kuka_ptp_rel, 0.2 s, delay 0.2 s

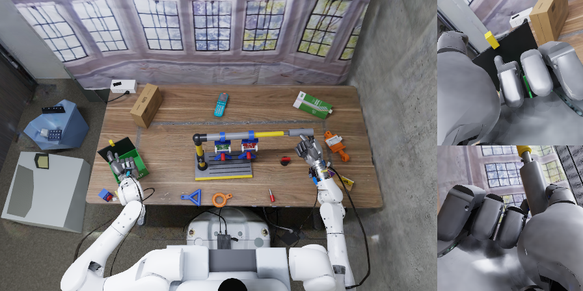R joints -79 -28 15 -110 64 -1 24, 511 -289 332, 35 72 59, -84 -3 54, 27, tips -52 -142 238, -50 -181 238, -21 -141 139, -5 -146 136, 10 -155 126. L joints 93 65 -14 -137 -138 -59 50, 468 515 249, 90 39 20, 27 -13 -95, 49, tips -50 135 230, -51 195 230, -19 148 133, 3 148 132, 18 157 122. Camera -38 34 1387, 43 1 -90, -1 -100 -2

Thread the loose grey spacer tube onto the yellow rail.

R: PTP_REL {A1 0.01, A2 0.28, A3 -0.55, A4 -0.40, A5 -0.40, A6 0.18, A7 -0.47}
R: GRIP(0.0)
L: GRIP(48.5)
